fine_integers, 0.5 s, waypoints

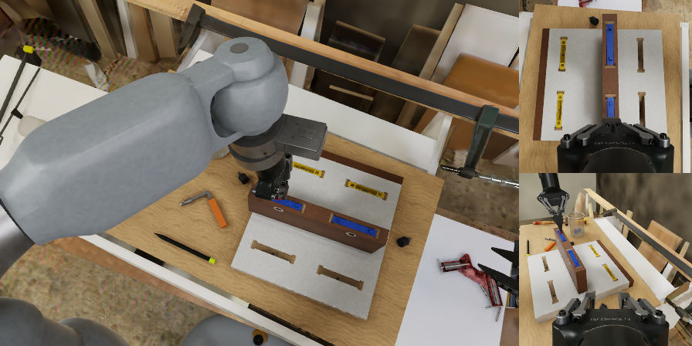R 399 -264 573, 31 76 -56, 93 -38 0, 34. L 375 66 520, 1 -24 -97, -100 -9 1, 0. Camera 167 18 1161, 34 15 -93, 42 -91 0
39906,-26415,57279,-19869,-13412,-10515,3354,37543,6606,52008,21847,-20015,2557,0

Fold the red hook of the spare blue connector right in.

39898,-26399,57260,-19877,-13397,-10523,3443,37354,8166,51443,21878,-20020,2513,0
